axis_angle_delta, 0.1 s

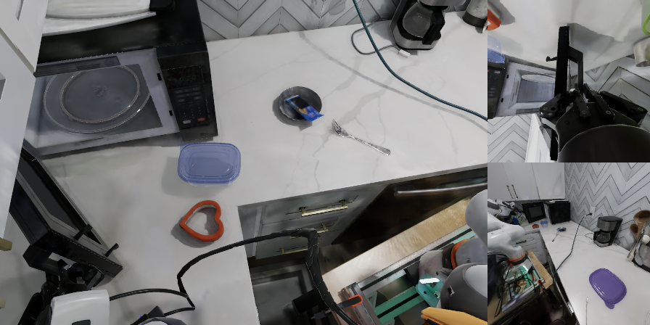R 816 -316 192, 25 -81 -53, 95 31 -2, 14. Camera 560 -94 756, -20 -44 -87, -91 42 0

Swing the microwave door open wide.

position: 0.6 0.3 0.0; rotation: -0.63 -0.63 -0.45 2.2; gripper: 0.0
